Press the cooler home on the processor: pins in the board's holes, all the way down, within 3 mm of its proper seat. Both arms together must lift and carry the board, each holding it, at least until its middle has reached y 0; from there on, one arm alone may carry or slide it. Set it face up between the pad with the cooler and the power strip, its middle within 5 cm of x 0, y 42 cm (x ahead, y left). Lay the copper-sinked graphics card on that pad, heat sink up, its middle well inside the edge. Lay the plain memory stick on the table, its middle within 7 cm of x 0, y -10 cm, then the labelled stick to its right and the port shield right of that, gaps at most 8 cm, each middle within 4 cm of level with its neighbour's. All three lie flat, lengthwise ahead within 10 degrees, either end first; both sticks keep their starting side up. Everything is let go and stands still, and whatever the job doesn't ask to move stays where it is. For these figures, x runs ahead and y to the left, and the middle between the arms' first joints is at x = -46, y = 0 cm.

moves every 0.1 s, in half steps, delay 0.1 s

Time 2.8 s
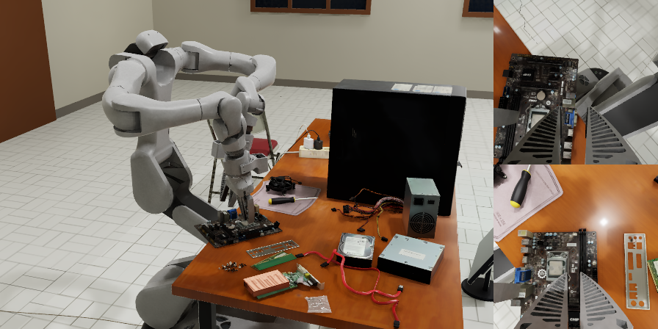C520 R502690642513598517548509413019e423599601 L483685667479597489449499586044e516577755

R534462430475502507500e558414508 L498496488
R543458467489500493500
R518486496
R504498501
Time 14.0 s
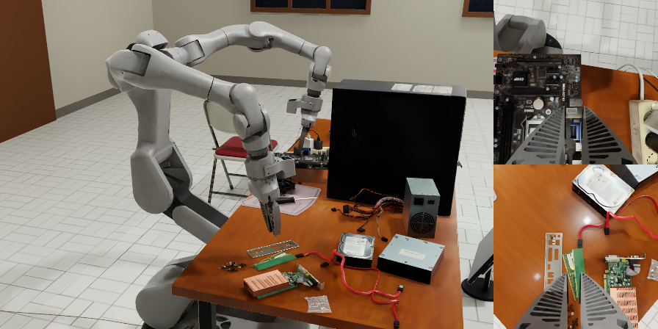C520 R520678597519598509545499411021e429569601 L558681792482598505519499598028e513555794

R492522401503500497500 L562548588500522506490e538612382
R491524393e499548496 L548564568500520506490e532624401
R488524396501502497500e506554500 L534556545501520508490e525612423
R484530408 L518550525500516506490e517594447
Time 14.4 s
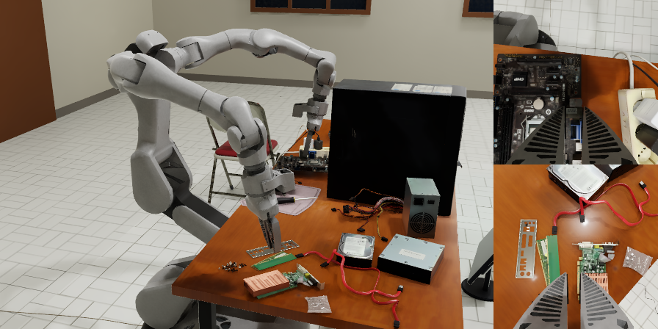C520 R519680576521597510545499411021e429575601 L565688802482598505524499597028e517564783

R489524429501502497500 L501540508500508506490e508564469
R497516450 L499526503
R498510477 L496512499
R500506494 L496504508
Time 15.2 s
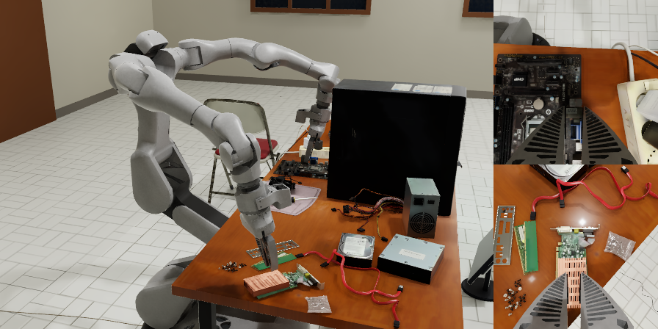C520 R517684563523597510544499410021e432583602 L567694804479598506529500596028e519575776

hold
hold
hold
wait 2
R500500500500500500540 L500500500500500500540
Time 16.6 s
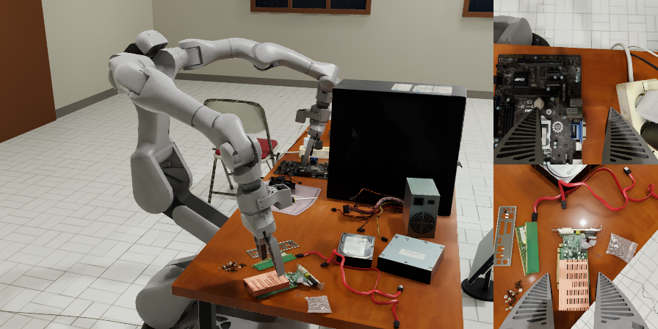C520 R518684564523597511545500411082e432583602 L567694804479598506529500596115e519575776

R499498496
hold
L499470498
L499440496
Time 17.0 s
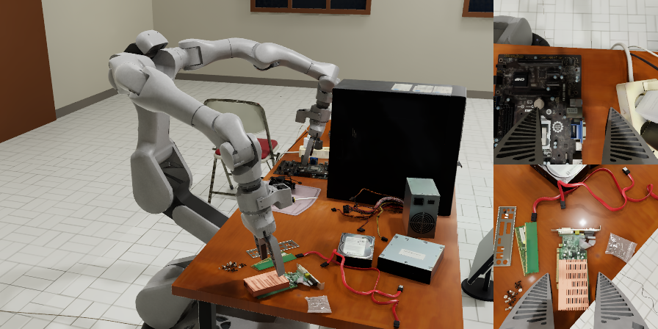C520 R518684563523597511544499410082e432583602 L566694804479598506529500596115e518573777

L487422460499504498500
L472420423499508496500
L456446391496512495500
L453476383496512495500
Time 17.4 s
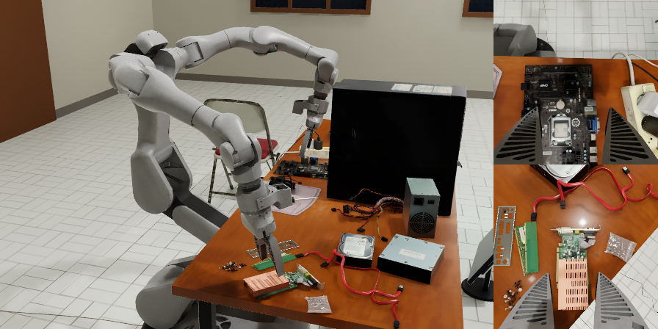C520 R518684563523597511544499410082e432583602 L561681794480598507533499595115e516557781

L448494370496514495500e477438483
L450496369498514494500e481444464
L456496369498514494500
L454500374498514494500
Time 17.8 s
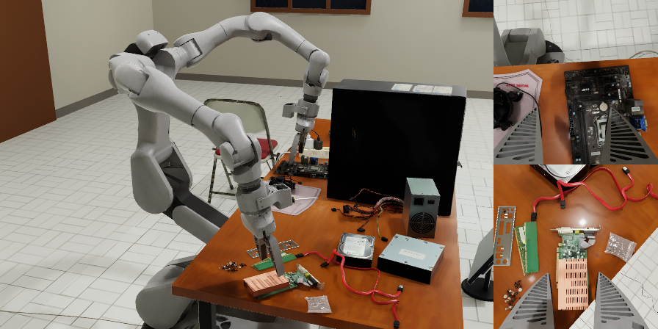C520 R518684563523597511544499410082e432583602 L550680769482598507541501591115e511545779

L452502375498514494500
L450502375498514494500e488482455
L456502384499512496500e491492458
L455506399499510498500
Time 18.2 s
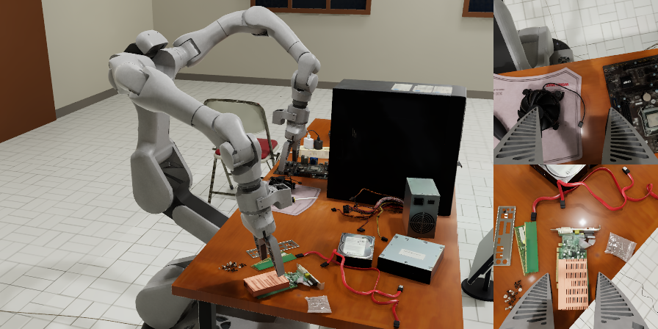C520 R518684563523597511544499410082e432583602 L539680741487599507550501587115e508539768

L464508424501508497500
L472506440499506498500
L486504469
L496502489
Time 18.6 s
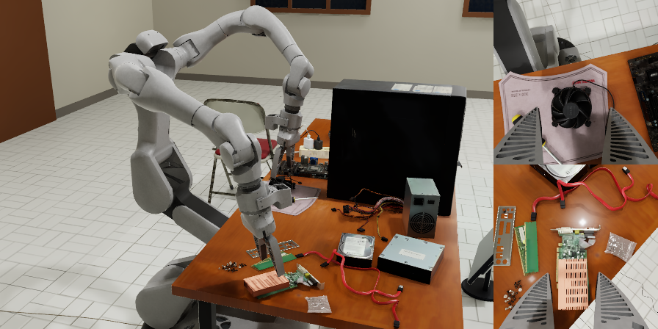C520 R518684563523597511544499410082e432583602 L533681729488599508554500584115e506539762

L499502496
L499502496
L499502496
L499502496
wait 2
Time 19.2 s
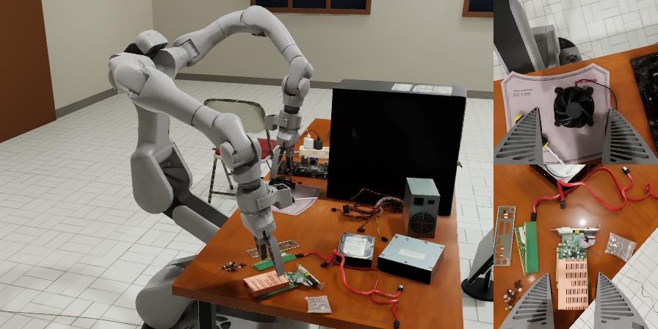C520 R518684563523597511544499410082e432583602 L533681729488599507554500584115e506539761

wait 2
L500522500
L500538500
L501540502
L503532501
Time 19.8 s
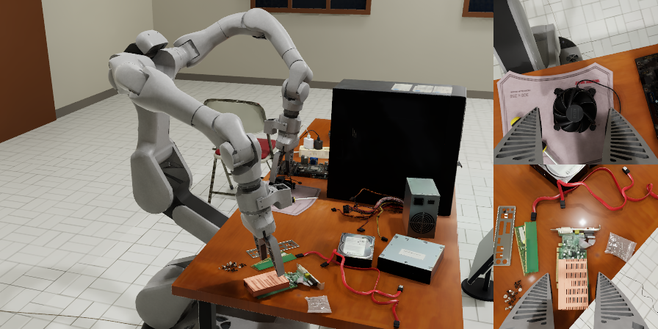C520 R518684563523597511544499410082e432583602 L533686729488599507554500584115e508541761

L504520501
L504516499
L506516498
L506516500
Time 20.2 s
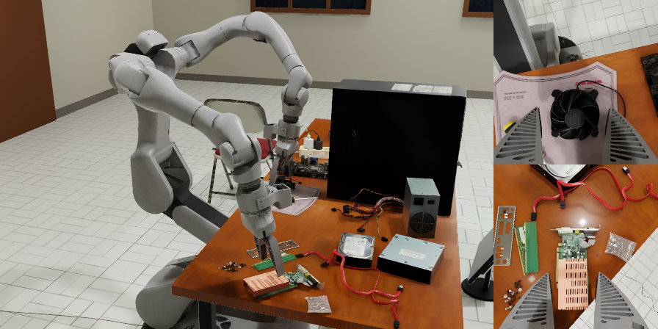C520 R518684563523597511544499410082e432583602 L532691729487599508554500584115e509544760

L506512500
L506510498
L506510498
L508510497
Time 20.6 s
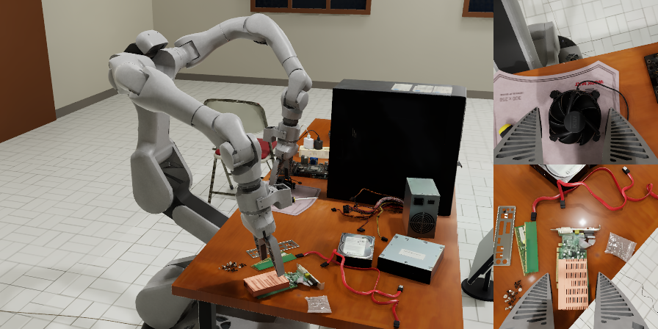C520 R518684563523597511544499410082e432583602 L532693729487599508554500584115e510546760

L508508499
L508506497
L506502498
L506500498
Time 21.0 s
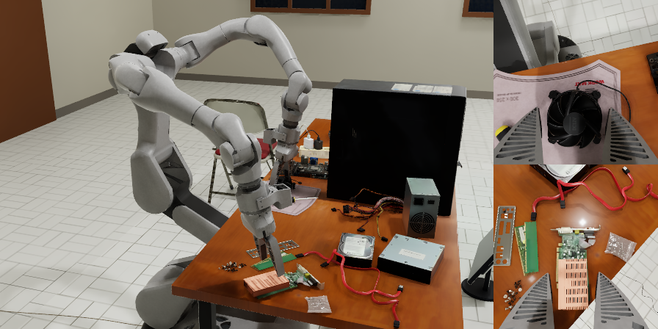C520 R518684563523597511544499410082e432583602 L532694729487599508554500584115e510547759

L506498498
L506498498
L506498498
L504498501
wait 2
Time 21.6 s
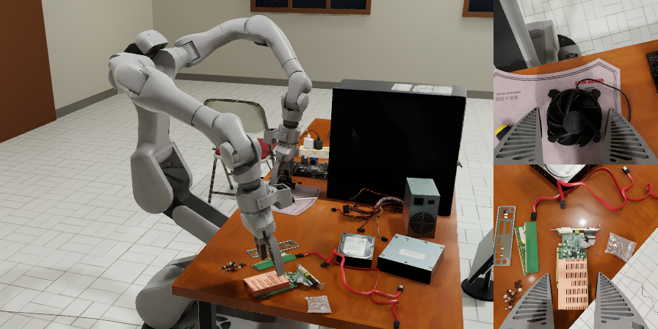C520 R518684563523597511544499410082e432583602 L533694729488599508554500584115e510547759

hold
L502500499500500500460
L500500500500500500460
L500500500500500500460
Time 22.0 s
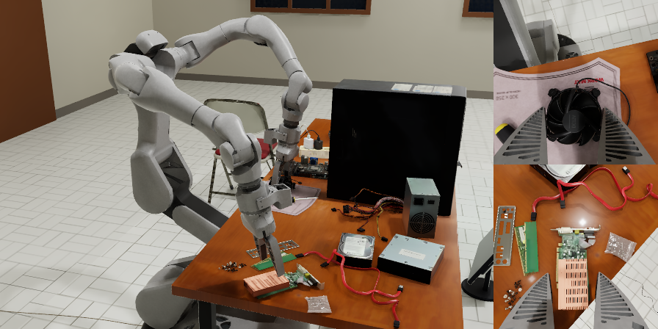C520 R518684563523597511544499410082e432583602 L533694729488599507554500584096e510547759

L498500501502500499460
L498500501502500499460
hold
hold
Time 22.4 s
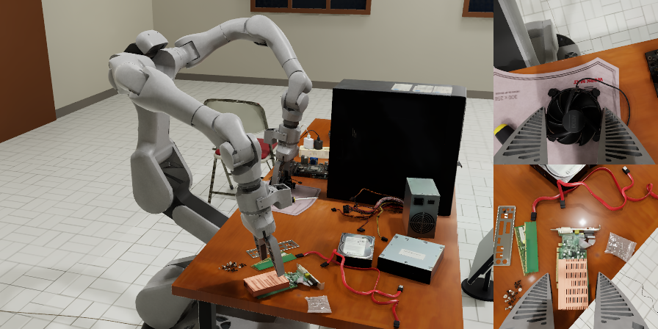C520 R518684563523597511544499410082e432583602 L533694729488599508554499584096e510547759

hold
hold
hold
L503472503
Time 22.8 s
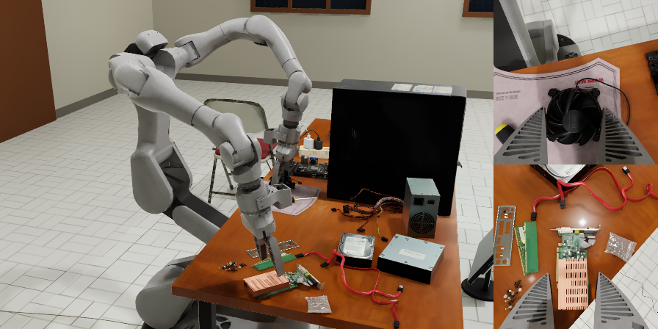C520 R518684563523597511544499410082e432583602 L533694729488599508554500584096e510546759

L505444507
L524430538498494501490
L546432568498490501490
L567458590500488500490
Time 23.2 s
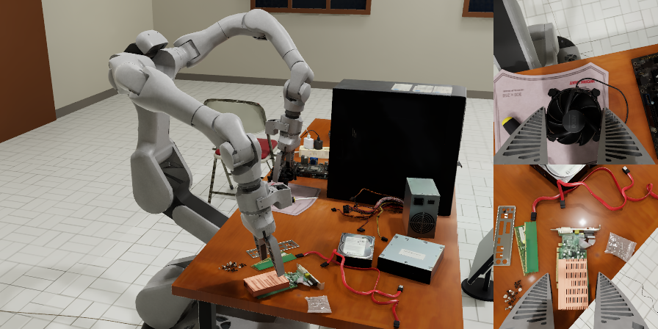C520 R518684563523597511544499410082e432583602 L537683736488599507551500586096e509542765

L574484599500488500490
L573500606500486500490e524538566
L569506607501484502490e524544561
L566508612499484503490
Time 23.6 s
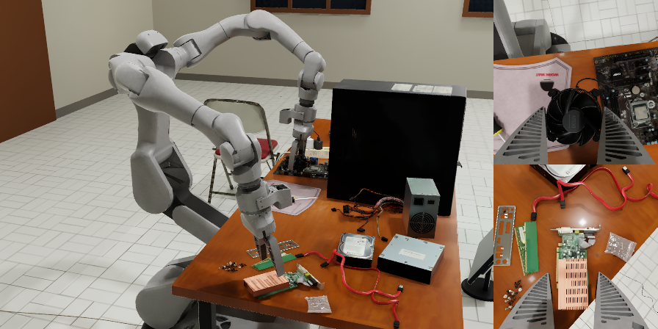C520 R518684563523597511544499410082e432583602 L551680753488599506544500590096e511544775

L564508611499484503490
L563508609501484504490
L562510612501484504490
L541528589501486504490
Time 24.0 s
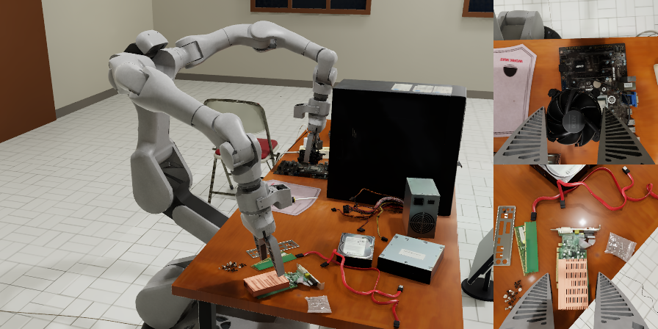C520 R518684563523597511544499410082e432583602 L566681774488599504535500594096e515555780

L537538565501490502490e516574450
L515540535
L505536509
L501520502
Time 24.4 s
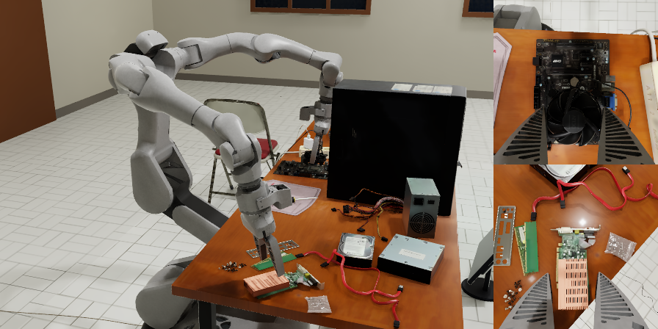C520 R518684563523597511544499410082e432583602 L572688785486599503529501596096e518566773

L501508502
hold
hold
L501500504
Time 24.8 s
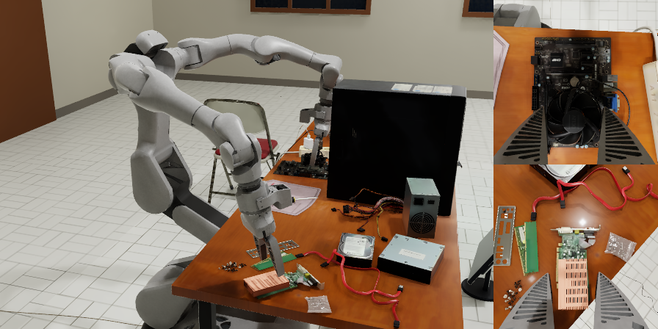C520 R518684563523597511544499410082e432583602 L572689785486599503529501596096e518568772

L501500504
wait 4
L501504502
L501508502
L501512502
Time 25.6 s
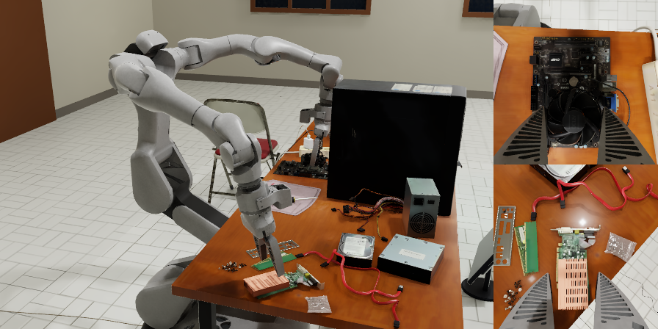C520 R518684563523597511544499410082e432583602 L572689785486599504529501596096e518568772

L500512500
L500510500
L500510500
L499510498
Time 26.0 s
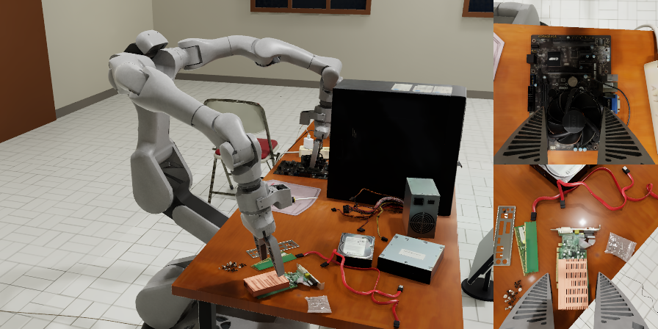C520 R518684563523597511544499410082e432583602 L572692786486599504529501596096e518570772

L499510498
L499508498e500508487
L499510498e499510485
L500500500
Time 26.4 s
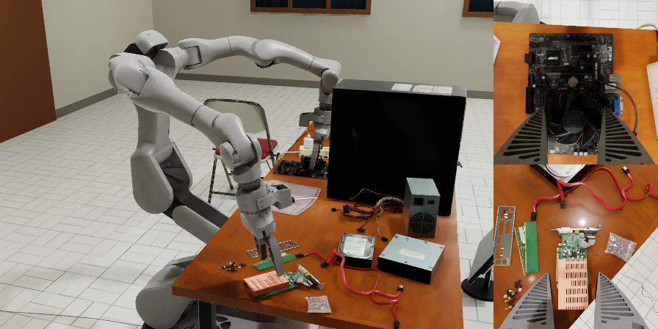C520 R518684563523597511544499410082e432583602 L572693786486599503529501596096e518571771

L500500500
L502498493
L501498496
L496500501
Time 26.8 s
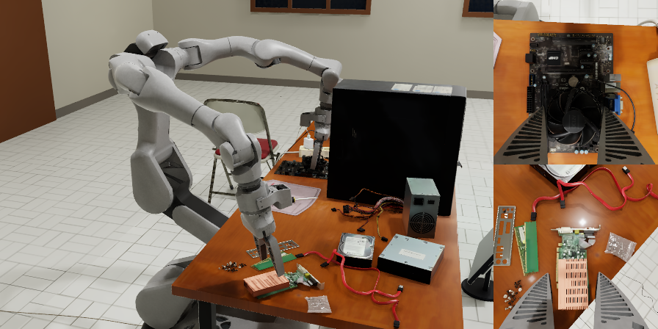C520 R518684563523597511544499410082e432583602 L573693785487599503530501596096e518571771

L496500501
L496500501
L496502501
L496506501
L496508501
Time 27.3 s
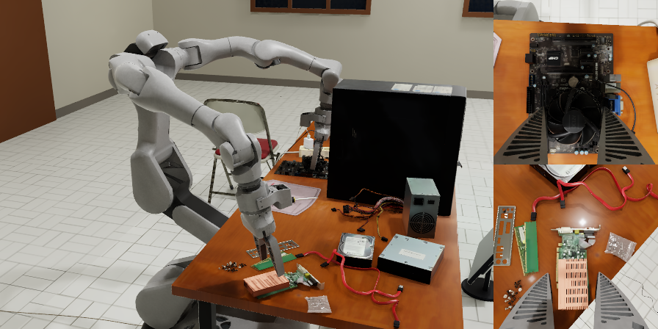C520 R518684563523597511544499410082e432583602 L573693785486599504530501596096e518572771

L497508499
L497510499
L497510499
L501506497
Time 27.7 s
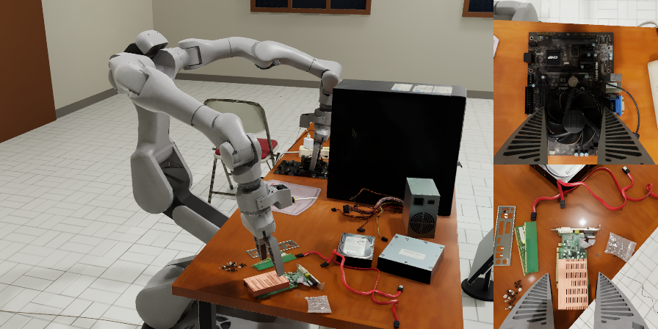C520 R518684563523597511544499410082e432583602 L572694786486599504529500596096e518573771

L502504495
L502502495
L500500500
hold
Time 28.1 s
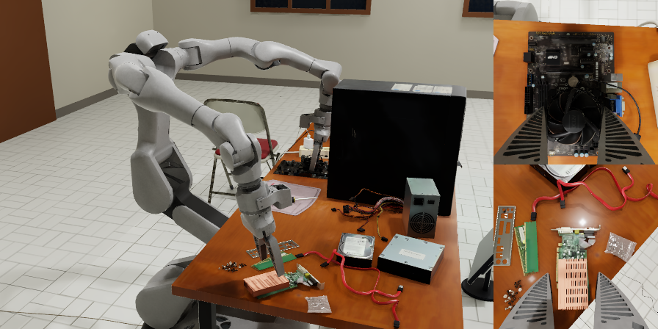C520 R518684563523597511544499410082e432583602 L572694786486599504529500596096e518573771

hold
hold
hold
R501530502 L501500497500500500514
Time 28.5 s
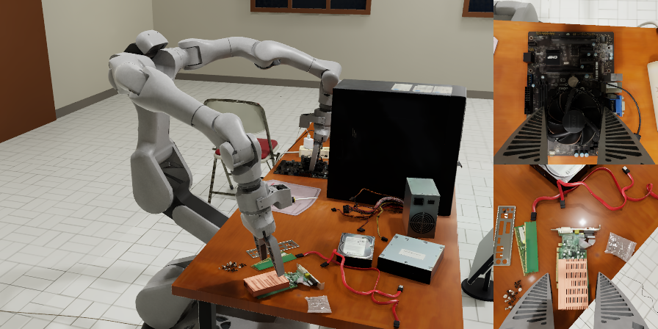C520 R518684563523597511544499410082e432584602 L572694786486599504529500596096e518572771

R502560506502498499500 L501500497500500500508
R502548510 L501500497500500500507
R500540506 L503474501
R506538504 L506448500
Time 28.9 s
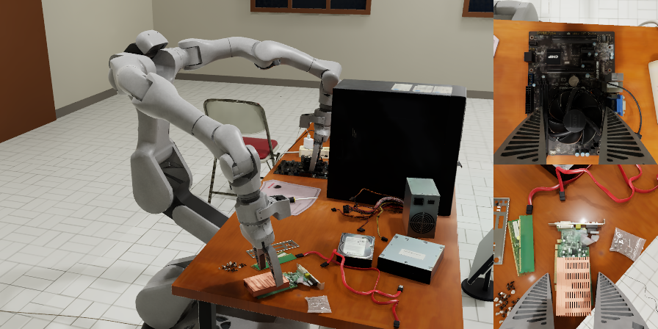C520 R517692563523597511545500411082e433587602 L572694786486599504529501596102e518572771

R504530505 L508432504
R502512506 L508434504
R506502504 L505446502
R506500506 L501456504
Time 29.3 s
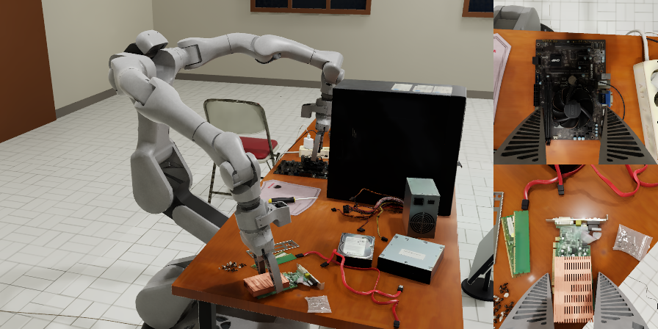C520 R517696563522597511545500411082e434590603 L574683786486599504529501596102e518567770

R506500506 L500464506
R506500504 L499468504
R503500503 L499474503
L500478500
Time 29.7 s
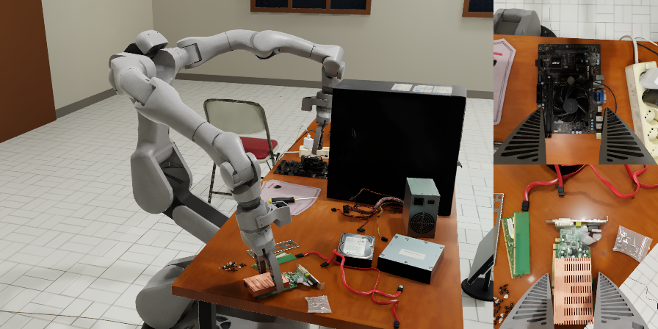C520 R517696563523597511545500411082e434590603 L574676788486599504530500596102e517563770

L500482500
L501484504
L502484506
L499486504
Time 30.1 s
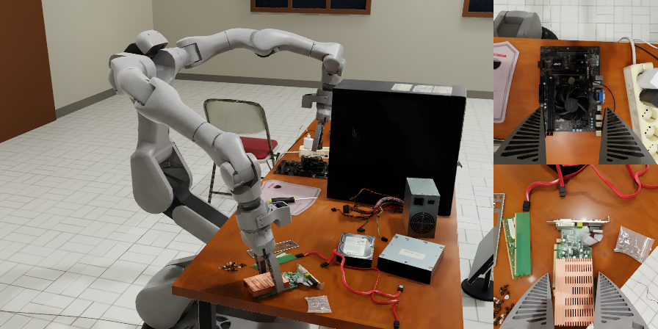C520 R517696564523597512545500411082e434590603 L574674788486599503530501595102e517562769

L499486504
L498488501
L498492501
L498494501
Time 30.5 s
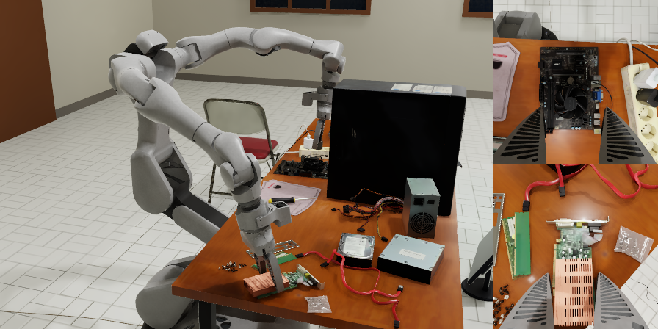C520 R517696564523597511545500411082e434590603 L574672788486599503530501596102e516561769

L499496503
L499498503
L499498503
L499498503
